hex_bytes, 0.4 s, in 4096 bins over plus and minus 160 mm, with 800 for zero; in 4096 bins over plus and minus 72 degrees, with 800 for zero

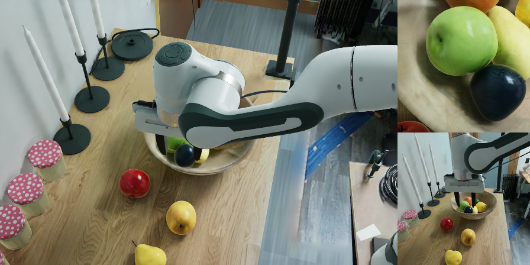R -49 922 618, 0 100 0, 98 0 -21, 69. Camera 1087, 0 80 59, 100 0 0

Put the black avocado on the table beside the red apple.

9208088F17FF8017D5218
